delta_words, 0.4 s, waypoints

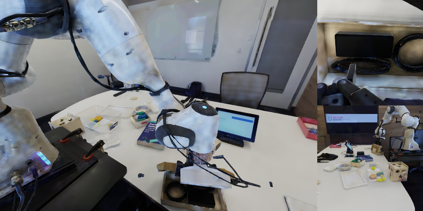R 129 510 310, 3 100 1, -99 3 16, 88. Camera 633, -1 46 89, 100 2 0

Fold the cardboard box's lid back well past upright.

R right 5 up 29 away 60 tipnear 1 cw 16 tipleft 2
